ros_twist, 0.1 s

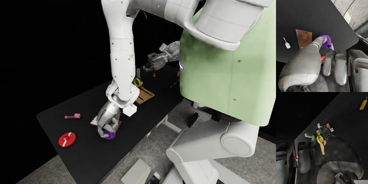R 421 -50 212, 95 -3 -32, -1 -100 8, 28, tips -46 -77 197, -44 -113 198, -24 -79 96, -4 -83 91, 16 -88 80. L 264 411 81, -24 3 -97, 17 99 -1, 18, tips -42 81 194, -42 107 195, -25 76 99, -5 79 94, 14 82 85. Camera -67 610 564, 53 -62 -57, -76 -65 0

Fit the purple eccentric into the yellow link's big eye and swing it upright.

right_twist: {linear: {x: 0.000, y: 0.000, z: 0.000}, angular: {x: 0.00, y: 0.00, z: 0.00}}
right_gripper: {position: 0.030}
right_thumb: {thumb_x: 0.000, thumb_y: 0.000, thumb_z: 0.000}
right_index: {index_x: 0.000, index_y: 0.000, index_z: 0.000}
right_middle: {middle_x: 0.000, middle_y: 0.000, middle_z: 0.000}
right_ring: {ring_x: 0.000, ring_y: 0.000, ring_z: 0.000}
right_little: {little_x: 0.000, little_y: 0.000, little_z: 0.000}
left_twist: {linear: {x: 0.005, y: 0.008, z: 0.009}, angular: {x: 0.00, y: 0.00, z: 0.00}}
left_gripper: {position: 0.000}
left_thumb: {thumb_x: 0.000, thumb_y: 0.000, thumb_z: 0.000}
left_index: {index_x: 0.000, index_y: 0.000, index_z: 0.000}
left_middle: {middle_x: 0.000, middle_y: 0.000, middle_z: 0.000}
left_ring: {ring_x: 0.000, ring_y: 0.000, ring_z: 0.000}
left_little: {little_x: 0.000, little_y: 0.000, little_z: 0.000}
